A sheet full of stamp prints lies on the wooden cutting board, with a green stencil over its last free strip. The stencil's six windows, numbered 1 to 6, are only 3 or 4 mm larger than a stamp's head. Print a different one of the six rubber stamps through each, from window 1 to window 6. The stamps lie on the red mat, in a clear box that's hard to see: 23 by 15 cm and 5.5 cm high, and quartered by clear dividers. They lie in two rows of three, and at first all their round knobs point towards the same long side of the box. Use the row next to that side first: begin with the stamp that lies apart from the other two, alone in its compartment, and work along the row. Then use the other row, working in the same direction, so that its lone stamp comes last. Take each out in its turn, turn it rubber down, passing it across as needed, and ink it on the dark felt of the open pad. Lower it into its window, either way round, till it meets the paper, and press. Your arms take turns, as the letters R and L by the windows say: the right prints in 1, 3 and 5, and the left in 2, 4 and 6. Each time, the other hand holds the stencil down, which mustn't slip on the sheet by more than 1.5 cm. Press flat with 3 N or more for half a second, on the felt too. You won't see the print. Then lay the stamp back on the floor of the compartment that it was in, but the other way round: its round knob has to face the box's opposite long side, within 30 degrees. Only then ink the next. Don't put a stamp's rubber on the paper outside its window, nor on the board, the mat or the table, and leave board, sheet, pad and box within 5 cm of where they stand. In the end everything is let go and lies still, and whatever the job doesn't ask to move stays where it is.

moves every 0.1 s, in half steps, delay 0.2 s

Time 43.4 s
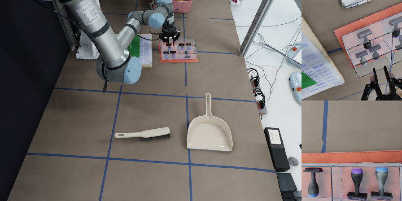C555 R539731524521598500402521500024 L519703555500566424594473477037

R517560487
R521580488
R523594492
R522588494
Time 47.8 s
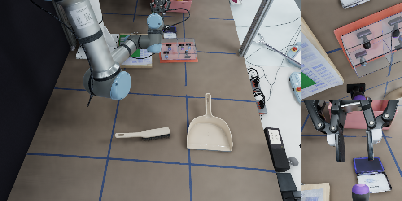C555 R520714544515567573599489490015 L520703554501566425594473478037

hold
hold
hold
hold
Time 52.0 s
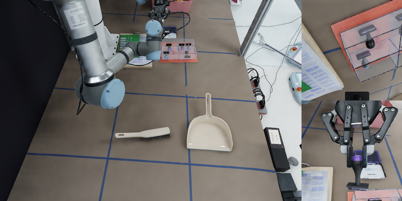C555 R519712528515566573599487492029 L519711545501567426594474478023

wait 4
L504502506502500502490
L507504512506498502490
L523512544519492507490
L540520575531486512490
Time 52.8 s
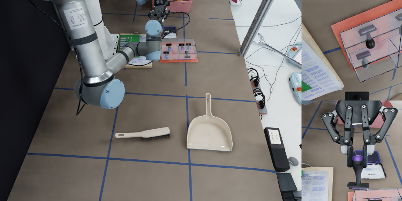C555 R518712528515566573599487492029 L519711545501568426594474477023

R500502500500500500471 L559528620549478518490
R500502500500500500471 L576536655564472523490
R494504498500500500471 L586542682574464525490
R488506499 L593544698580460524490
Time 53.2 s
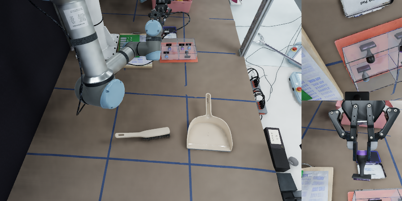C555 R518711528515566573599487492029 L524714555501578437596482480023

R453518493498500504481 L589544694576460520490
R419528490496500506500 L584542684573460517490
R373542485493500511500 L565548646557468512490
R336554480491500515500 L548554609543476507490
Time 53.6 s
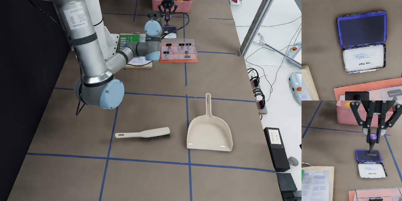C555 R516713528514567573599487492000 L535720577501594466600496493023

R310564476489500517500 L529562568526484504490
R294568475489500517500 L519572541516490501490
R298572475489500517500 L510562521508496501490
R308572476489500515500 L503550510
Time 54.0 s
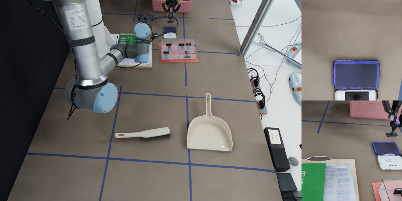C555 R496720525510570570599493492000 L541726590501598482600500502023

R346578479491500513500 L500532502
R385584484495500510500 L500520500
R425586490496500506500 L500510498
R455586493 L500506498
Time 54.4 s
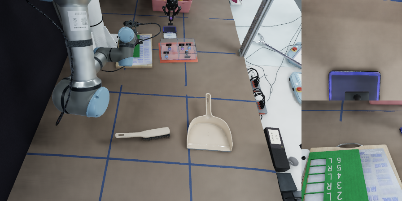C555 R475729523506574567600499492000 L541732591500599484600500503023

R476572496
R488554497
R494534498
R496520498
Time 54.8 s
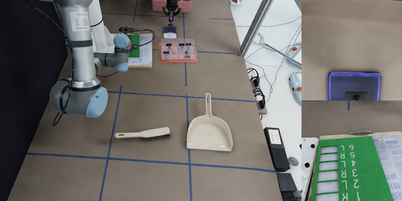C555 R470738522505574567600500492000 L541733591500599484600500503023

R496510500
R498506500
hold
hold
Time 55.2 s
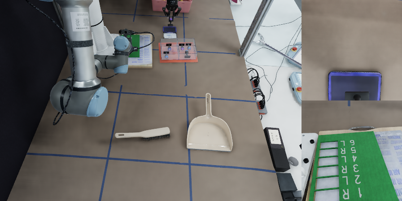C555 R470741522505574567600500492000 L541733591500599484600500503023

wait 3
L498506494
L497512488
L497530486
L497546486
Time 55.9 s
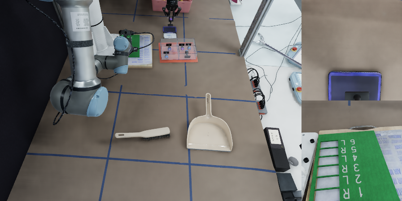C555 R470741522505574567600500492000 L541733590500599484600500503023

L497550492
L498548496
L498536500
L496524502
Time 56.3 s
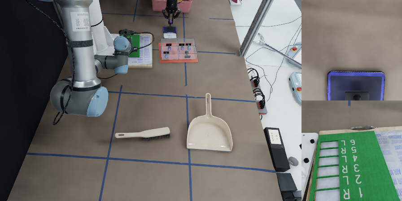C555 R470741522505574567600500492000 L541738589500599484600500503023

L498514502
L498510504
L496508504
L496508506
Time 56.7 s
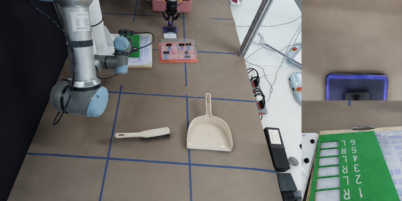C555 R469741522505574567600500493000 L541740589501599484600500502023

L496506506
L496506506
L496506506
L496506506
L496506506
L496506506
L496506506
L496506506
L496506506
L496500506
L496492506
L496468506
L498442506
L488430495
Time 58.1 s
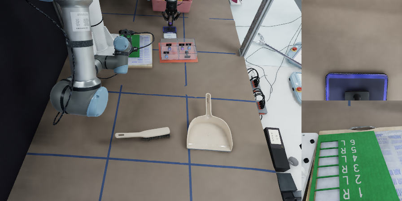C555 R470741522505574567600500492000 L540740589501599484600500503023

L477426486
L439446462
L403464441
L365480416
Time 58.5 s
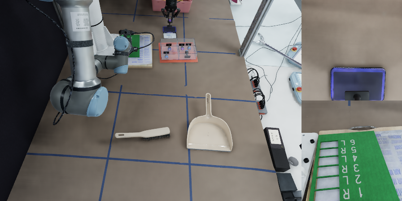C555 R470741522505574567600500492000 L539732588500599484600500502023

L338490398
L321494387
L313496381
L308496378
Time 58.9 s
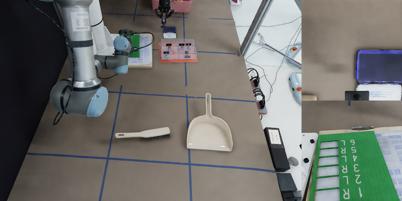C555 R470741522505574567600500492000 L522730578500599484600500503023

L306496376
R498500500 L304496376
L304496374
R498512498 L302496374
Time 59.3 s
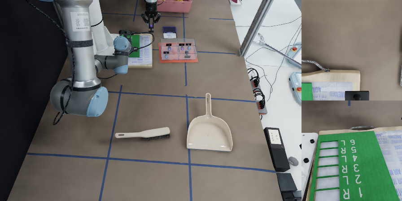C555 R470741522505574567600500492000 L499730563500599484600500503023

R498522498 L302496374
R498528498 L311496380
R498530500 L321496387
R498524500 L355502408
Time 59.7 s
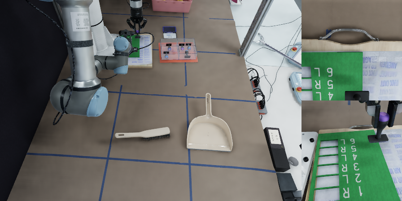C555 R470742522505574567600500492000 L476730547500599484600500503023

R498518498 L386506428
R498512500 L424520453
R498508498 L454528473
R498508498 L475526486
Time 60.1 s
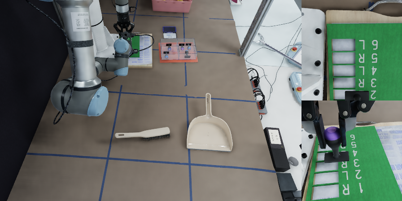C555 R470745522505574567600500492000 L459730537500599484600500502023

R498508498 L489520493
R498508498 L496514496
R498508498 L498508498
R498508498 L500504498
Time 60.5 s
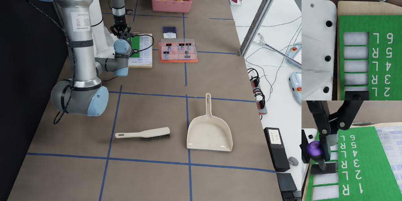C555 R470745522505574567600500492000 L456733535500599484600500503023

R498508498
R498508498
R498506498
R498506498
R498506496
R498506496
R498506496
R498508496
R498508496
R498508496
R498508498 L500500498
R498506498
R498508496 L500502496
R498508496 L502504496
R498508496 L500508496
R498508496 L500510496
